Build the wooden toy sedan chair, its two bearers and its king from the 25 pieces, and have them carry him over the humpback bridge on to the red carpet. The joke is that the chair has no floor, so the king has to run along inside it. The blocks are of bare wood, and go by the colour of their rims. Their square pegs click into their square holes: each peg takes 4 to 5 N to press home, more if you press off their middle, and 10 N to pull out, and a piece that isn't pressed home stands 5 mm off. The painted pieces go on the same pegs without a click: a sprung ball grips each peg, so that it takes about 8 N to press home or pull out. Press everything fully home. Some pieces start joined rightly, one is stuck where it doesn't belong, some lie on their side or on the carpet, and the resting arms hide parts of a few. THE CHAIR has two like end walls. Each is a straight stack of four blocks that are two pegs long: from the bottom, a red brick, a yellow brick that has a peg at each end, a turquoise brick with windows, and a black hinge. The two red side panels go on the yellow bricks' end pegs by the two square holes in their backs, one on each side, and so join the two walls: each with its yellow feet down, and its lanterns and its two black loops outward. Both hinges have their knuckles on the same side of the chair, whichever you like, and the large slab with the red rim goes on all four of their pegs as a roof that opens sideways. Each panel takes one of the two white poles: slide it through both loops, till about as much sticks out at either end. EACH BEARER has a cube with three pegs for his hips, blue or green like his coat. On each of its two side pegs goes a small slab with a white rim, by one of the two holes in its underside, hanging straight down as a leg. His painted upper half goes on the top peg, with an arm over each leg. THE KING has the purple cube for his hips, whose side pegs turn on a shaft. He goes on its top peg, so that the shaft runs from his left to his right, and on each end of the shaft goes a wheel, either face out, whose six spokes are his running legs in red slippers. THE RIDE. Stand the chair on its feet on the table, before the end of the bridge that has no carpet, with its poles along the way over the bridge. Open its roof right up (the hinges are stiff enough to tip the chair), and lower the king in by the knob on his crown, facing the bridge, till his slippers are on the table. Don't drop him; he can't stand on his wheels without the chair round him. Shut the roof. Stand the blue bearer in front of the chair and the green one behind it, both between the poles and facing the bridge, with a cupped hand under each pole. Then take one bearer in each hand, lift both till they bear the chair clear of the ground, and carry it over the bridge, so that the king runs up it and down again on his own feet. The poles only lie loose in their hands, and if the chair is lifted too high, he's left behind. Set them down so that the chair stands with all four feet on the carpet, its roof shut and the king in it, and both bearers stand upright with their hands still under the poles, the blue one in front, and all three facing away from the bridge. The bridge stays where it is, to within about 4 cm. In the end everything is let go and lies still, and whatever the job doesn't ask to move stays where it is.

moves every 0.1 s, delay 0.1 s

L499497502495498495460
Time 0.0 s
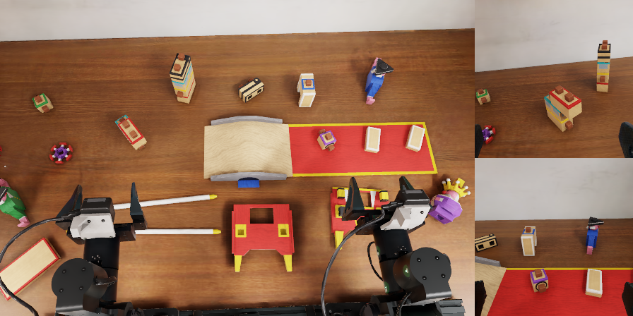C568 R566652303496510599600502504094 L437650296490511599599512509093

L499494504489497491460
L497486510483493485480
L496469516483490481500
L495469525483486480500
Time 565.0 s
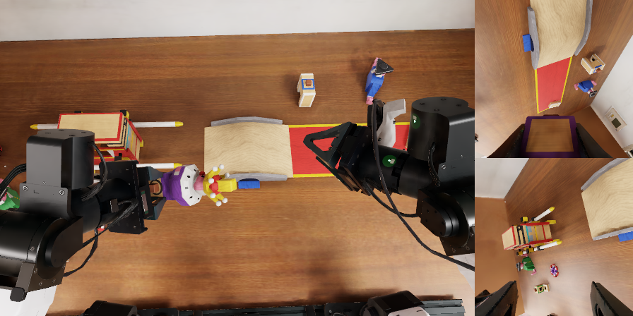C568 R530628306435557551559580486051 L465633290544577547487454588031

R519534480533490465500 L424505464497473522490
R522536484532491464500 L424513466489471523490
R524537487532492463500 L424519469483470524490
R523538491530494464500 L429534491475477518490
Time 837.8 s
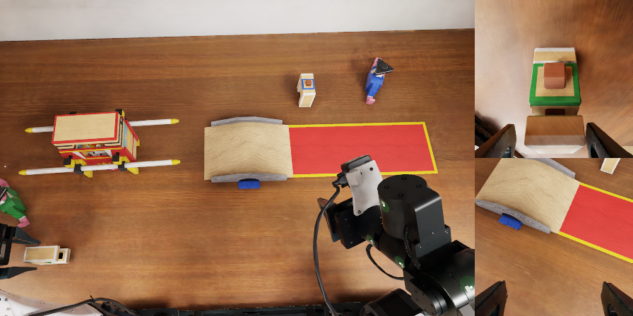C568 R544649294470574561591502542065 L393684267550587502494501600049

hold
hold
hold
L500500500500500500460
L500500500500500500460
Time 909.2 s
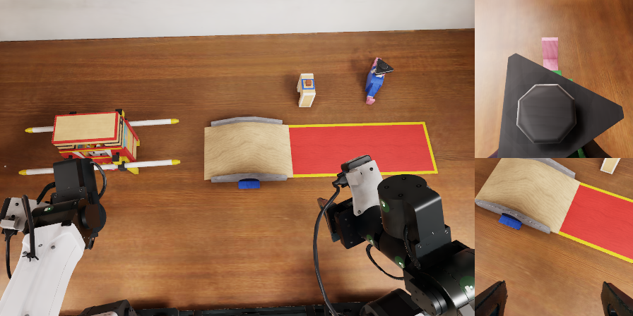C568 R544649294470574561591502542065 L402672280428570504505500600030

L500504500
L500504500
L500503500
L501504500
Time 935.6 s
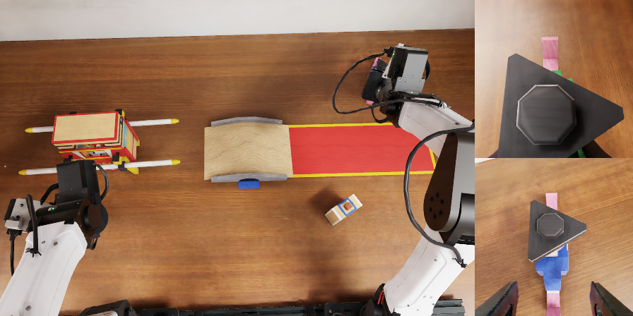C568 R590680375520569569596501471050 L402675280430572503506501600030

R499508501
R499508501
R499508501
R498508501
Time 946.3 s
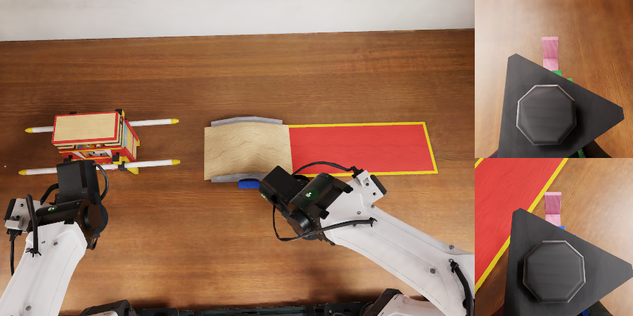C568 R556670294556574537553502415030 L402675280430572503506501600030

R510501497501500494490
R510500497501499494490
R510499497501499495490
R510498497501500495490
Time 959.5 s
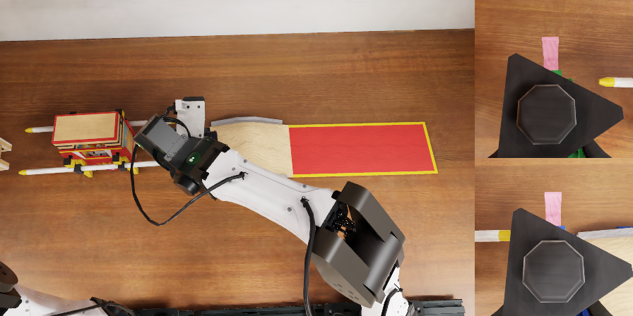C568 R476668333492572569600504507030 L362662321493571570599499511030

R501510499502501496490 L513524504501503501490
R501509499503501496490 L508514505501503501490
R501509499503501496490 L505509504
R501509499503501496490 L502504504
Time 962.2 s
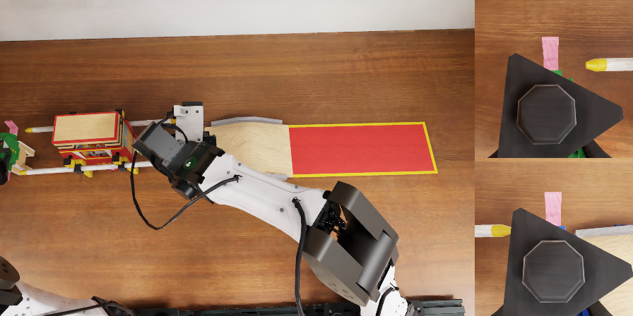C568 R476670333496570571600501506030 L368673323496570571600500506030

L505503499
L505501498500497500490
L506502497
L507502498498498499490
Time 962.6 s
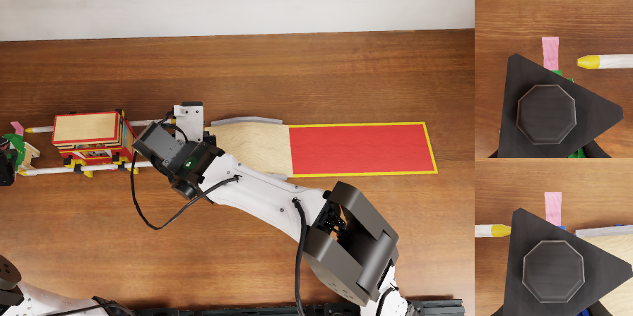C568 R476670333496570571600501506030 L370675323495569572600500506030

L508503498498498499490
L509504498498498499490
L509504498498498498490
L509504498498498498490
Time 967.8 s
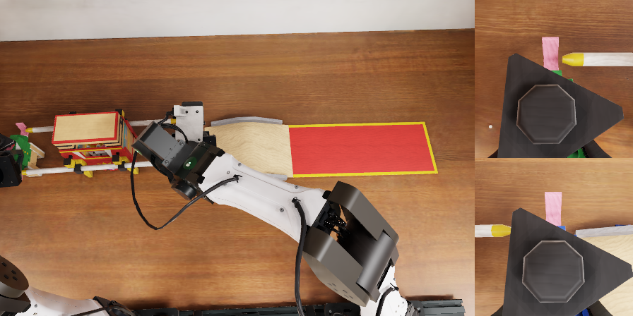C568 R476670333496570571600501506030 L373675323494570572600499509030

L498505496
L498505496
L498505496
L498505496
L498505496
L498505496
L498505497
L497505497
L497505497
L497505497
L497504497
L497504497
L498504498
L498504498
L501504498
L504504498
L507505498
L509505499
L508505500
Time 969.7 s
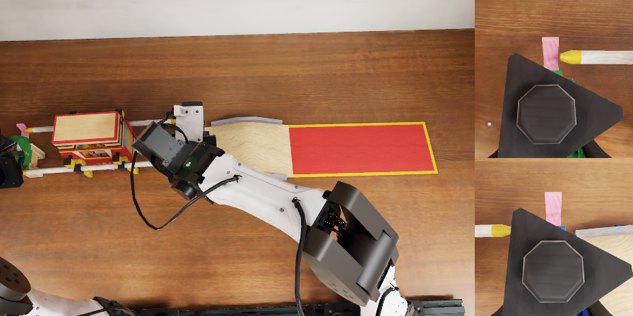C568 R476670333496570571600501506030 L374675322493569572600500510030

L510505501
L512505501
L511505502
L511505502
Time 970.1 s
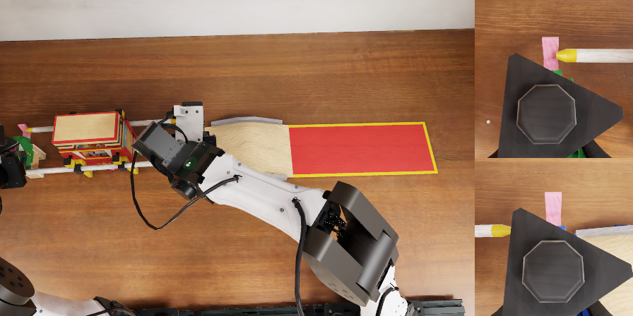C568 R476670333496570571600501506030 L375674322491570571599502511030

L511505502500501498490
L512505502
L513505503500502497490
L512505503499502497490
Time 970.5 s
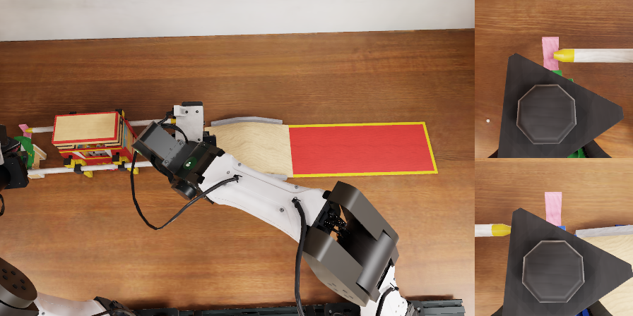C568 R476670333496570571600501506030 L376674322489570571599504512030

L512505503500502496490
L511505503500502496490
L511505503500502496490
L511505503500502496490
L511505503500502496490
L511505503500502496490
L511505503500502496490
L511505503500502496490
L511505503500502496490
L511505503500502496490
L511505503500503496490
L511505503500503496490
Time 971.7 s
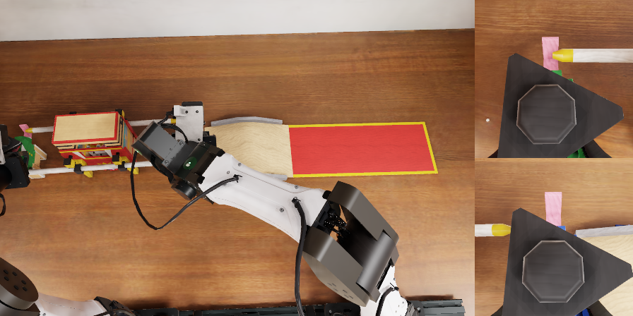C568 R476670333496570571600501506030 L376674322488570571599504512030

L515505504500503496490
L519505505500503495490
L522505505500504495490
L525505506501504494490
L527505506501504493490
L527505507501505492490
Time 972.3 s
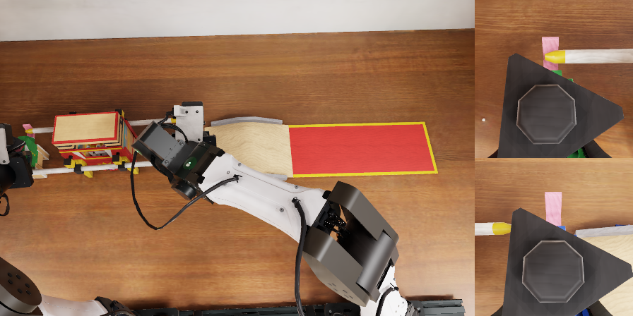C568 R476670333496570571600501506030 L378674322488570570599505512030

L525505507501505492490
L524505507501505492490
L526505507501505492490
L525505507502505492490
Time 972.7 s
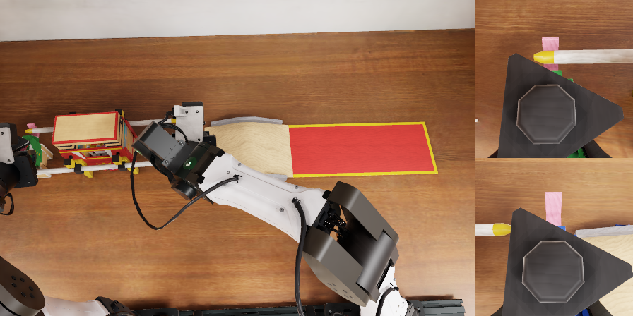C568 R476670333496570571600501506030 L381674322488570570599505511030

L525505507502505492490
L524505507502505492490
L524506507501505492490
L524506507501505492490
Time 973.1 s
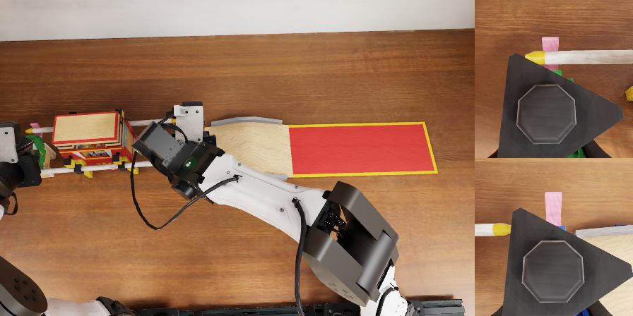C568 R476670333496570571600501506030 L382674322489570571599505511030

L523505507501505492490
L522505507502505491490
L521505506502505491490
L521505506502505492490
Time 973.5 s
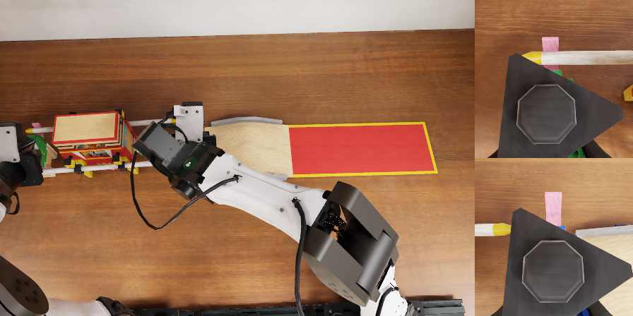C568 R476670333496570571600501506030 L383674323488570570599505512030

L521505506502506492490
L521505506502506492490
L521505506501506492490
L520505506501506492490
L520505507502506492490
L520505507502506492490
L520505506502506492490
L520505506501506492490
L520505506501506492490
L500500500500500500490
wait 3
L505500501
L507500501
L508500501
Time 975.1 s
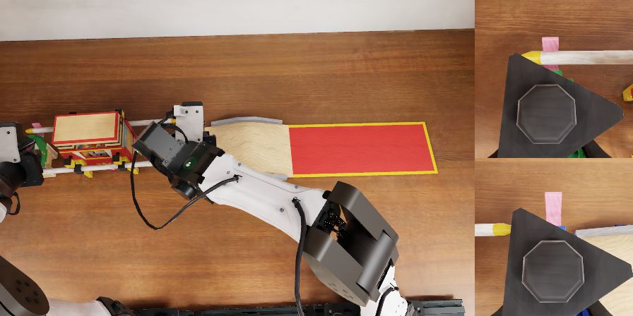C568 R476670333496570571600501506030 L383674322488570570599505512030

L510500501
L512500502
L511500502
L509500503
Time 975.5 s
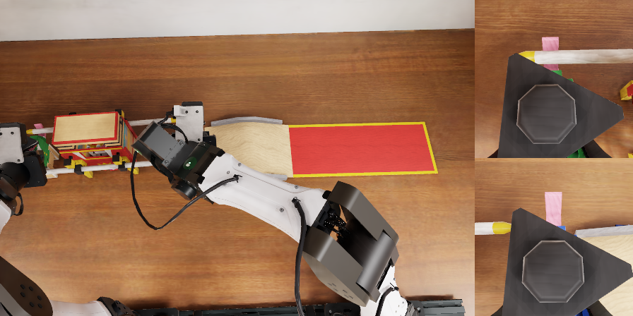C568 R476670333496570571600501506030 L385674322487570570599506513030

L508500503
L507500503501502498490
L507499503501502498490
L507500503501502498490
L507500503501502498490
L507500503501502498490
L507500503501502498490
L507500503501502498490
L507500503501502498490
L506500503501502498490
L506500503501502498490
L506500503501502498490
L505499503
L505500503
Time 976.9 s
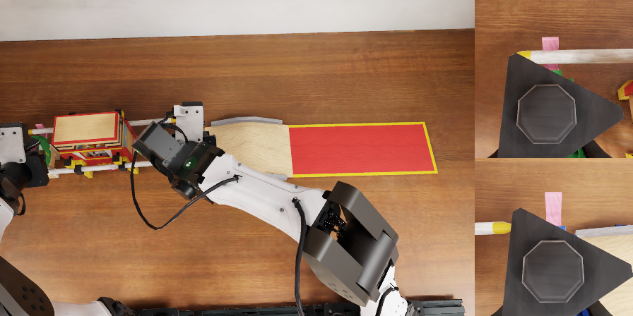C568 R476670333496570571600501506030 L386674322486570570599506513030

L505500503
L505499503
L505499503
L505500503
L505500503
L505500503
R498504500 L505500503
R496508499500499500490 L505500503
R493511498 L505500503
R493514497500498499490 L505500503
R493514496 L505499503
R493512496 L505500503
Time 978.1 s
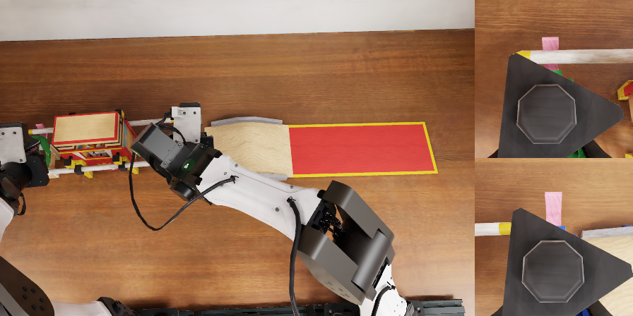C568 R474672333494569572600502506030 L386674322486571570599506513030

R494512496 L504499503
R495509498 L504500503
R494505499 L504499503
R493501500 L504500502
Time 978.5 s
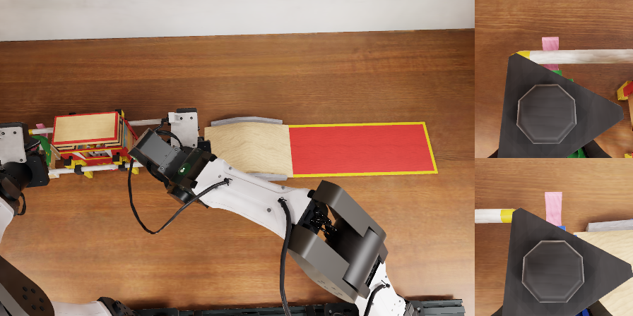C568 R473675332494570571600500508030 L386674322486570570599506513030

R493501500 L504499502
R494502499 L504500502
R497502499 L504500502
R498501499 L504499502
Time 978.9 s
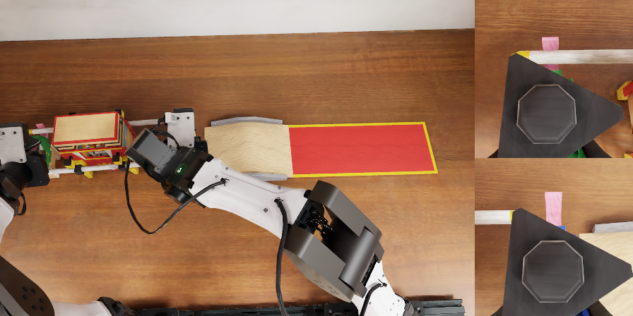C568 R471675332493570571600501508030 L386674322487570570599506513030

L504500502
L504499502
L504499502
L504499502
L504500502
L504499502
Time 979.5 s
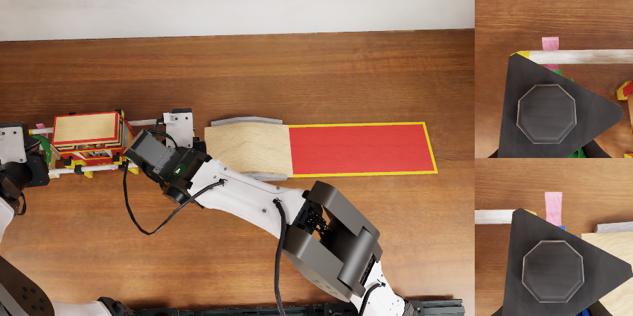C568 R470675332493570571600501509030 L386674322487570570599506513030

L504500502
L504499502
L504499502
L503500502
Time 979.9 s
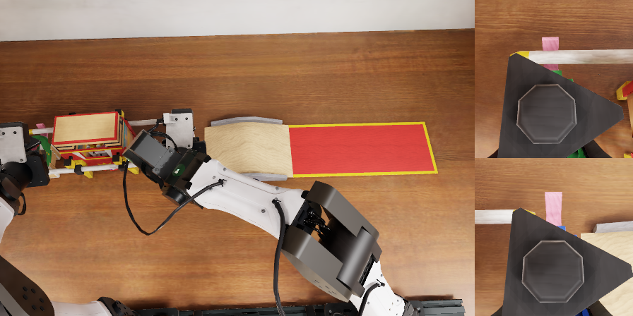C568 R470675332494570571600501508030 L386674322487570570599506513030

L503499502
R497501500 L503499502
R493501500 L503499502
R490500499 L503499502
R489500498 L503499502
R492500498 L502499502
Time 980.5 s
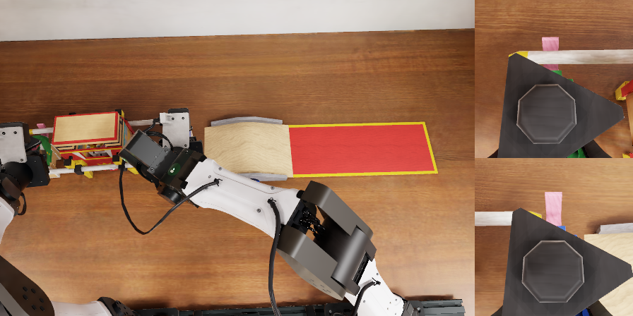C568 R468675332495570571600500508030 L386674322487570570599505513030

R493500499 L502499502
R493500500 L502500502
R493500500 L501499502
R493500499
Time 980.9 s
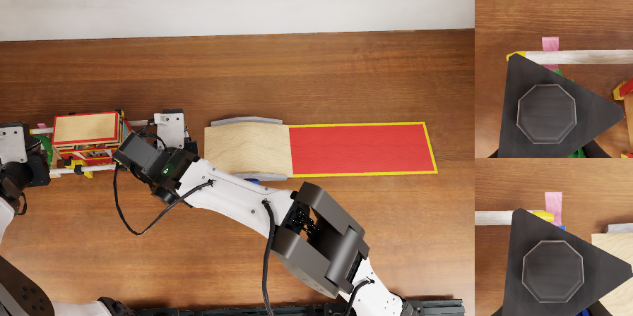C568 R466675332494570571600500508030 L387674322488570570599505512030

R494500499
R494500499
R495500499
R497500499
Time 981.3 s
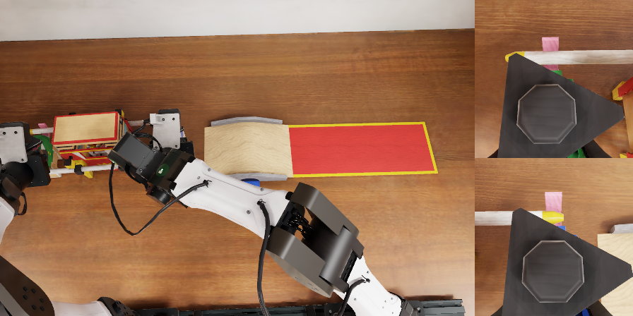C568 R464675332494570571600500508030 L387674322488570570599505512030

hold
hold
hold
R495500500
R490500499
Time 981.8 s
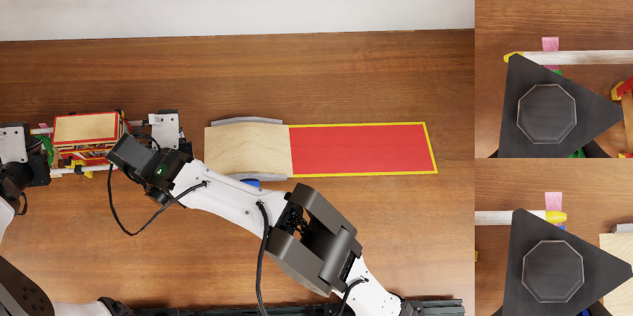C568 R463675332494570571600500508030 L387674322489570570599504512030

R486500499
R486500498
R490500499
R492500499
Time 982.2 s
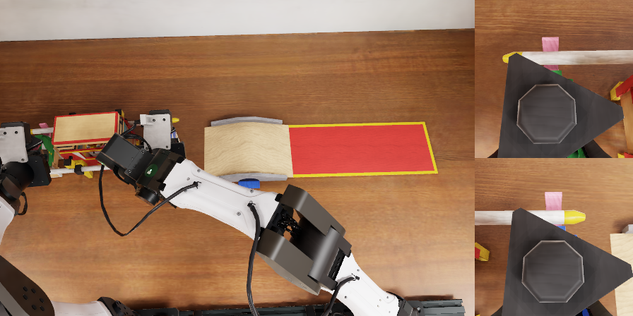C568 R459675331494570571600500508030 L387674323489570570599504512030

R493500499
R492500499
R492500499
R492500500
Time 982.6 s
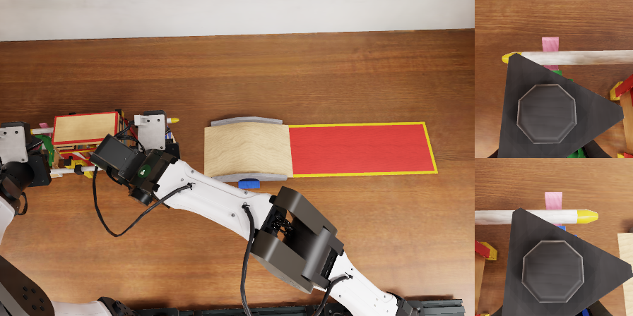C568 R457675331494570571600500508030 L387674323489570570599504511030

R494500500500499500490
R495500500
R497500500
hold
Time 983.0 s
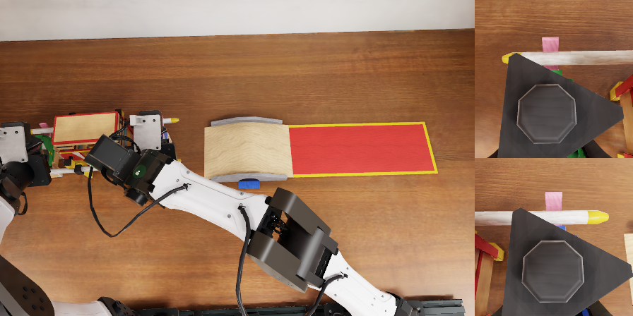C568 R455675331494570571600500508030 L387674323489570570599504511030

hold
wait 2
R500499500
R500498500
hold
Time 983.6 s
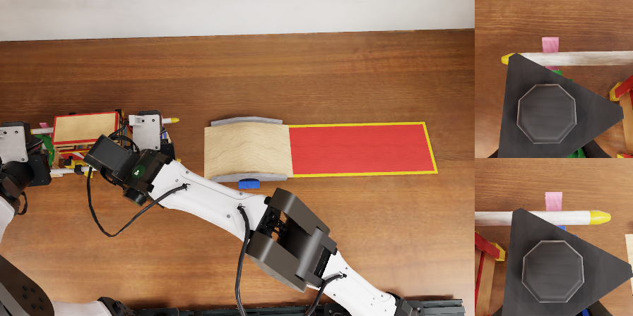C568 R454675331494570571600500508030 L387674323489570570599504511030

hold
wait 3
R500498500 L499498500
R500496500 L499497500500500499490
R499494500 L499495500
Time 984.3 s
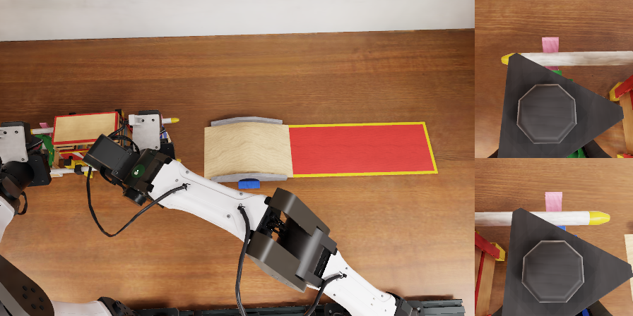C568 R455675331494570571600500508030 L387674323490570570599503511030

R499493500 L499493500
R499493501 L499492500502500499490
R500494500 L498490501
R500493500 L497488501502500500490
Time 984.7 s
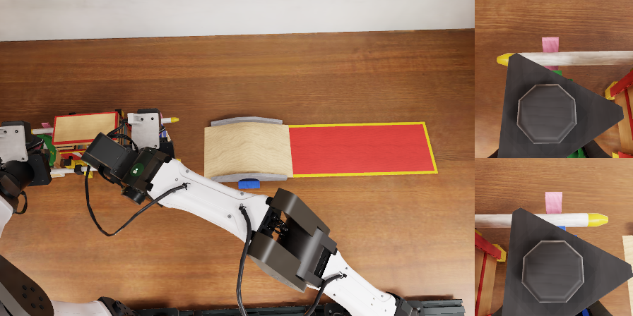C568 R455674331494570571600500508030 L388674323492571570599501510030

R500492501 L496487501502500500490
R499490501 L495486501503500501490
R499488501 L493485502504500501490
R499489502 L492485502504499502490
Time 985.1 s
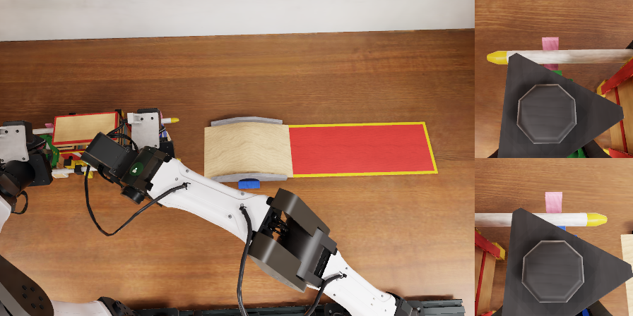C568 R455673331495571570600499509030 L390674323496572569600498508030

R499490502 L490484502504498503490
R499491502 L489485502503498504490
R499491502 L488485502503498504490
R499491502 L488484502503498504490
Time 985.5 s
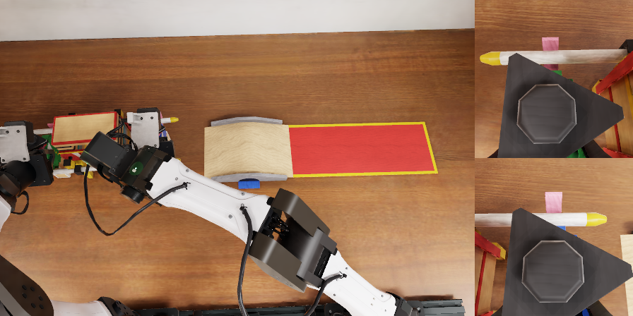C568 R455673331495571570600499509030 L391674323498572569600496507030

R499491502 L488484502504498504490
R499491502 L487484502504497505490
R499491502 L487485502504497505490
R499492502 L487485501504497505490
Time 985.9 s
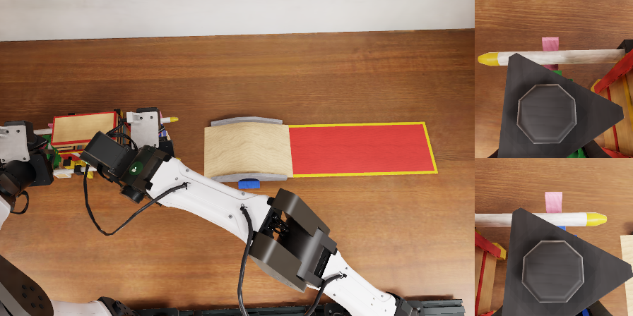C568 R455673331494571570600499509030 L391674323498572569600495507030

R499492502 L487485501504497505490
R500493502 L487485501504497505490
R500494501 L487485501504497505490
R500494502 L487485501504497505490
R500494502 L487485501504497505490
R500494502 L489485502504498505490
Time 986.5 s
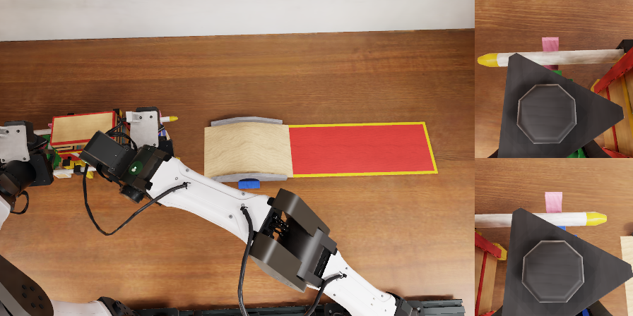C568 R454672331494571570600499509030 L391674323498572569600495507030

R500494502 L490486502503498504490
R500494502 L491487501502498504490
R500494501 L491487501503498504490
R500494501 L491487501503498504490
R500495501 L491487501503498504490
R500494502 L491487501503498504490
R500494501 L491487501503498504490
R500494502 L491487501503498504490
R500494501 L491487501503498504490
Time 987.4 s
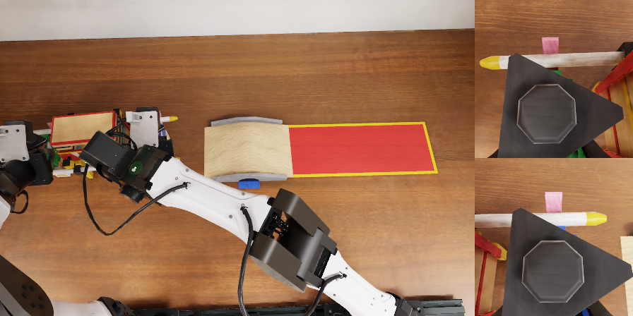C568 R454672331494571570600499509030 L391674323498572570600496507030

R500494501 L492488501502498504490
R500495501 L493489500502499503490
R500494502 L494490501502499503490
R501494502 L495490501502499503490
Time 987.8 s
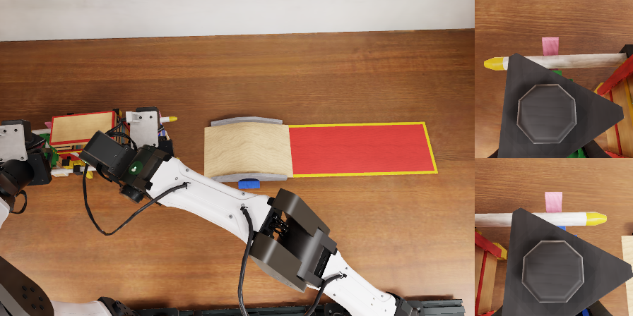C568 R454672331494571570600499509030 L390673323497571570600497508030

R501494502 L495490501502499502490
R501494502 L495490501502499502490
R501494502 L495491501502499502490
R501494502 L495490502502499502490
R501494502 L495490501502499502490
R501494502 L495490502502499503490
R501495502 L495490502502499503490
R501495502 L495491501502499502490
R501494502 L495490501
R501493502 L496490502502499502490
R501492502 L495490502502499503490
R501491502 L495489502502499503490
R501490502 L495489501502499502490
R501489502 L495489501502499502490
R501490502 L496488502502499502490
R501490502 L496488502502500503490
R501491502 L496488502502500503490
R501491502 L496488502502500502490
R501491502 L496488502502499502490
R501491502 L496488502502499502490
R501491502 L496488502502499502490
R501492502 L496488502502500503490
